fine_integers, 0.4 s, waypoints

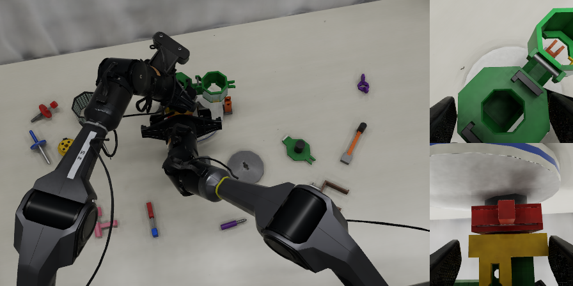R 497 18 75, 86 -2 -51, 2 100 0, 72. L 524 21 123, 36 -36 -86, -71 -71 0, 79. Camera -6 9 986, 42 -5 -91, -13 -99 0
49692,1835,7468,179,21013,-107,7238,52407,2137,12345,26314,-10874,7189,7926

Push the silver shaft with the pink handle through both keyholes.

49460,2055,7599,124,21006,-64,7360,52252,2327,12908,26305,-10943,7205,8006
